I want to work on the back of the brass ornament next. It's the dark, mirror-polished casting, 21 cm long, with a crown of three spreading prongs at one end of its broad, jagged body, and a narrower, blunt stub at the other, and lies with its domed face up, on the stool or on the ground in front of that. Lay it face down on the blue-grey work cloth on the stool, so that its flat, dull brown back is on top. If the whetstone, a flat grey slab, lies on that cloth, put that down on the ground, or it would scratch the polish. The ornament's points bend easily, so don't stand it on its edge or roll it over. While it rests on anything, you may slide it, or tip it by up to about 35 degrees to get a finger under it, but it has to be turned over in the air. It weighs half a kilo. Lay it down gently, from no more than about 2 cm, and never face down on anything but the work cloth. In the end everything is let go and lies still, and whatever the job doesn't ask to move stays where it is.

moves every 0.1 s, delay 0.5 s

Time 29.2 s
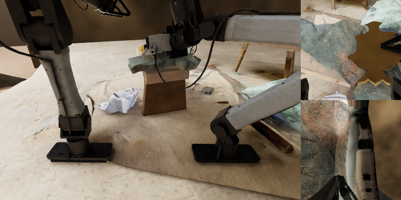C528 R519529418479529593485405527029 L479501427582544537541500409088

R517506505500511501490
R517506505499511500490
R517506505499510500490
R516506505499510500490
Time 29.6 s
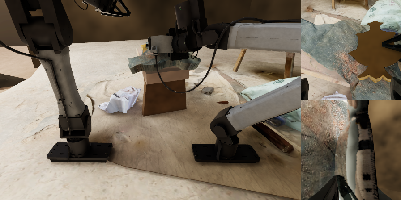C528 R520529417479524595491403522029 L479501427582544537541500409088

R516506505499510500490
R516506505499510500490
R515506504499509499490
R513507503498507497490
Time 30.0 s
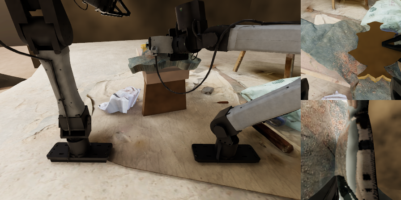C528 R520529418479522595493403521029 L479501427582544537541500409088

R508507501498505497490
R503507500498501497490
R498505498498498497490
R495504497498496498490
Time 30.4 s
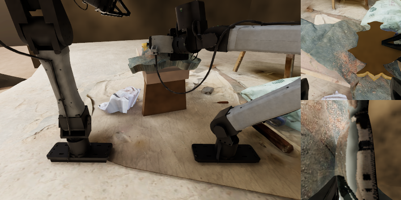C528 R522529418482522596496402521029 L479501427582544537541500409088

R495505498498496498490
R495504498498496498490
R495504498498496498490
R495504498498497498490
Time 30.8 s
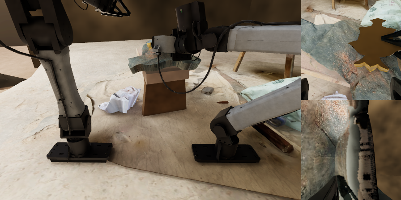C528 R526529419491521597497402521029 L479501427582544537541500409088

R495504498499497498490
R495503498499497498490
R496502498499497499490
R496503498499497499490
R496502498
R496502499
R497502499
R497502499
R497502499
R497502499
R497502499
R498501499
R498501499
R498502500
R498502500
R498502500
R498501500
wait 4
R499500500500500500509
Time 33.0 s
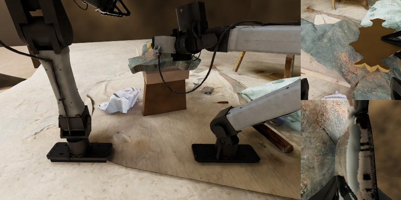C528 R526529419490522597496402521029 L479501427582544537541500409088

hold
hold
hold
hold
R500500501500500500514
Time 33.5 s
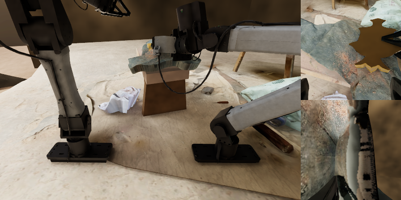C528 R526529419490522597496402522029 L479501427582544537541500409088

hold
R501497501
R501499501500501500494
R501500501500501500495
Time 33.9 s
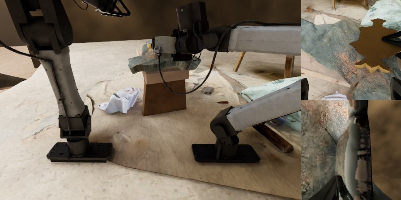C528 R526529419489522597496403522029 L479501427582544537541500409088

R501498501
R501496500
R501496499
R502495492
